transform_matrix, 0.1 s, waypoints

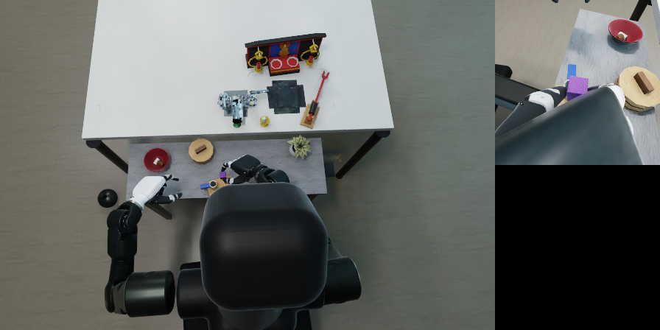R 358 53 49, -7 81 -59, 98 16 11, 20, tips -32 64 206, -24 102 200, -28 70 135, -50 80 129, -71 91 124. L 322 205 72, 22 -73 -65, 97 20 11, 43, tips 10 51 215, 6 113 210, 19 64 148, 41 72 143, 64 83 142. Camera 33 -11 1188, 30 -2 -95, -6 -100 0
right matrix: -0.184 0.980 -0.071 0.358 0.570 0.165 0.805 0.053 0.801 0.108 -0.589 0.049; gripper: 0.020; thumb: -0.032 0.064 0.206; index: -0.024 0.102 0.200; middle: -0.028 0.070 0.135; ring: -0.050 0.080 0.129; little: -0.071 0.091 0.124
left matrix: -0.050 0.973 0.223 0.322 0.656 0.201 -0.728 0.205 -0.753 0.110 -0.648 0.072; gripper: 0.043; thumb: 0.010 0.051 0.215; index: 0.006 0.113 0.210; middle: 0.019 0.064 0.148; ring: 0.041 0.072 0.143; little: 0.064 0.083 0.142

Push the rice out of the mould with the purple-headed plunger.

right matrix: -0.181 0.981 -0.073 0.357 0.568 0.165 0.806 0.052 0.803 0.104 -0.587 0.038; gripper: 0.000
left matrix: -0.045 0.973 0.225 0.321 0.652 0.199 -0.732 0.206 -0.757 0.114 -0.644 0.071; gripper: 0.050; thumb: 0.011 0.052 0.214; index: 0.006 0.112 0.210
